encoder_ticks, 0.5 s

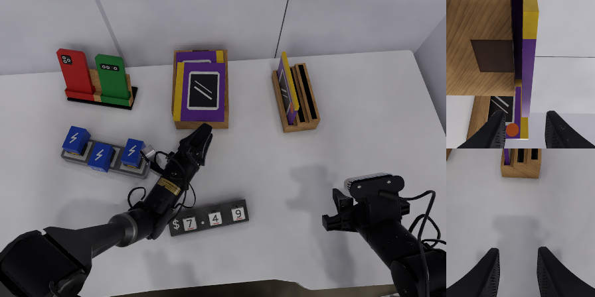R joints 6 47 -35 -2 36 1, 247 -275 164, 69 8 -72, 11 -99 -1, 29. L joints -41 119 -52 -7 -64 -88, 414 -18 107, 83 -56 -1, 1 0 100, 30. Camera 100 -34 799, 37 -3 -93, -7 -100 0
2118,2586,1649,2028,2461,2059,29,1578,3404,1455,1972,1322,1051,30

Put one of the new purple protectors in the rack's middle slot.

2118,2586,1649,2028,2461,2059,30,1588,3431,1387,1987,1363,1051,30
